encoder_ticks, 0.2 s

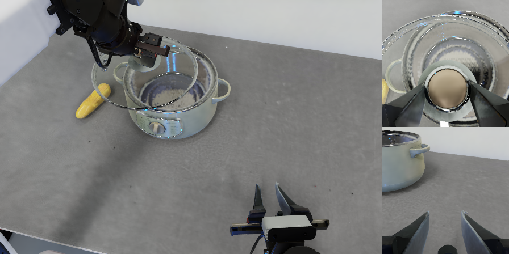R joints 55 79 13 51 37 8, 277 -104 108, 93 26 -25, 27 -96 0, 33. L joints -13 104 106 -56 -1 -3, 463 200 234, 56 -10 -82, -17 -99 0, 46. Camera 65 1 604, 54 13 -83, 23 -97 0
2673,2947,2190,2626,2470,2144,33,1903,3229,3254,1415,2032,2016,46

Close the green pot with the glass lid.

2673,2947,2190,2626,2470,2144,34,1886,3296,3355,1417,2042,2033,0
